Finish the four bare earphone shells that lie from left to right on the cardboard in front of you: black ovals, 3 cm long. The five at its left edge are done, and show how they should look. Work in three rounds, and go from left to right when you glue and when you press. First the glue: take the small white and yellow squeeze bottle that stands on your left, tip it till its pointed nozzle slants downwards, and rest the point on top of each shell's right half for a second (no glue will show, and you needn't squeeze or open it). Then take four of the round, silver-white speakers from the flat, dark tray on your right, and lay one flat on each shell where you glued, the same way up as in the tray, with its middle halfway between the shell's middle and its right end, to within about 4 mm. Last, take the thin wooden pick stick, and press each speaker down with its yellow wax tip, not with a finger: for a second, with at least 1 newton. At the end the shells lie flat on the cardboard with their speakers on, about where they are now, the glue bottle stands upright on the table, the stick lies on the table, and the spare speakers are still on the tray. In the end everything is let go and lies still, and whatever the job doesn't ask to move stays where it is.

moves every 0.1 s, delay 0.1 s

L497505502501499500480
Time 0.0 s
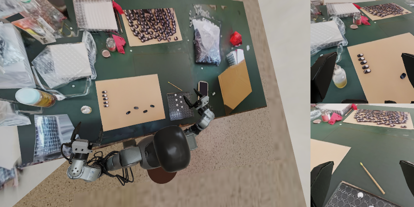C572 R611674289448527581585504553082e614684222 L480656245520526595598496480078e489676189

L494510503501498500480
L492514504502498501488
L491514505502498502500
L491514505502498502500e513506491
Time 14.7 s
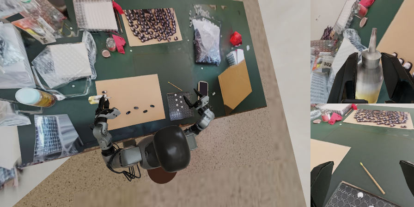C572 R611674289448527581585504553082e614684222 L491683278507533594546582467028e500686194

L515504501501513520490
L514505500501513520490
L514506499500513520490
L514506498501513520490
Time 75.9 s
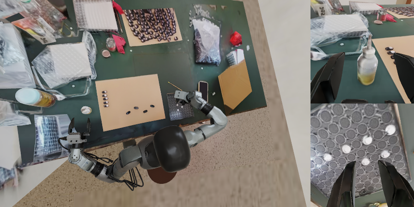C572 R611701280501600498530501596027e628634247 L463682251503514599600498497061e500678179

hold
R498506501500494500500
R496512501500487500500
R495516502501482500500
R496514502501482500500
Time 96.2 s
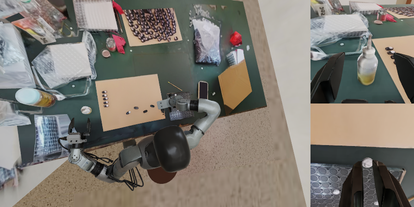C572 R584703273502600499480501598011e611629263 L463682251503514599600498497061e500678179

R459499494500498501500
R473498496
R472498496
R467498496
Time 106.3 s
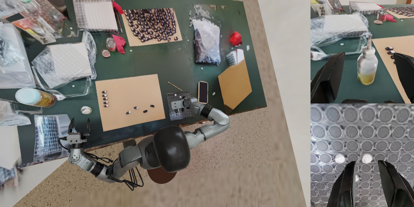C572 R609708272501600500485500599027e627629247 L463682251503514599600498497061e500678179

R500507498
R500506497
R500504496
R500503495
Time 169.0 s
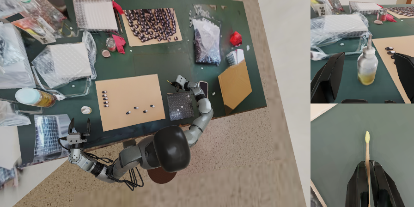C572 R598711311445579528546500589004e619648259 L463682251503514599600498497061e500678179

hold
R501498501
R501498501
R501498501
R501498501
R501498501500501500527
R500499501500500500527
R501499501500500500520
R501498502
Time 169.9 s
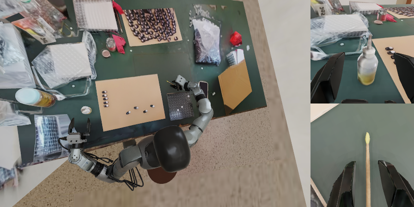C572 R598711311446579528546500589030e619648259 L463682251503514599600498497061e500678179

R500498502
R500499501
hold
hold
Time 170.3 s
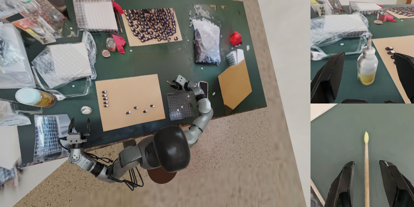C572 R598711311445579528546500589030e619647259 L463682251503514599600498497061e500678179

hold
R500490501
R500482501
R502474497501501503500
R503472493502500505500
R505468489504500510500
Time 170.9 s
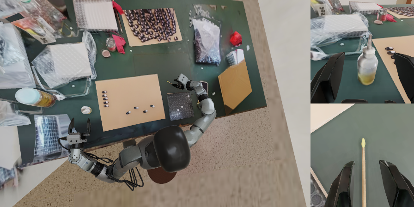C572 R600701310443576530547500588030e623642256 L463682251503514599600498497061e500678179

R503465488506499513500
R500475492505499510500
R497488497502499505500
R495497500
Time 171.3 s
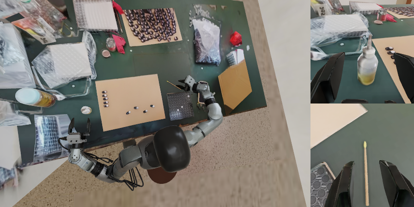C572 R601694307436570533546500589030e626639252 L463682251503514599600498497061e500678179

R498498501
R499499501
hold
hold
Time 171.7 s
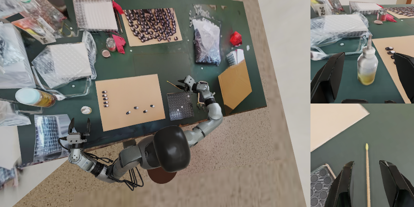C572 R601694308436570533546500589030e626639252 L463682251503514599600498497061e500678179

hold
hold
hold
hold
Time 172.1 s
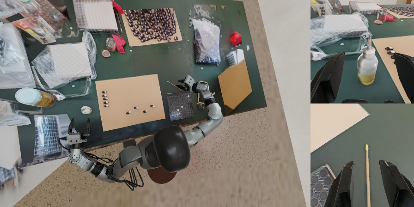C572 R601694308436569533546500589030e626639252 L463682251503514599600498497061e500678179

hold
hold
hold
hold
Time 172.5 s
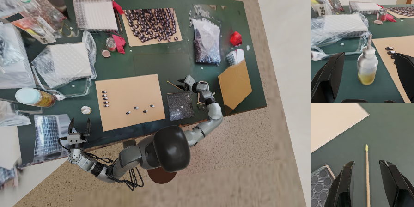C572 R601694308436569533546500589030e626639252 L463682251503514599600498497061e500678179

hold
hold
hold
hold
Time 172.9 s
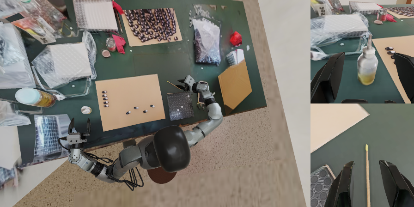C572 R601694308436569533546500589030e626639252 L463682251503514599600498497061e500678179

done
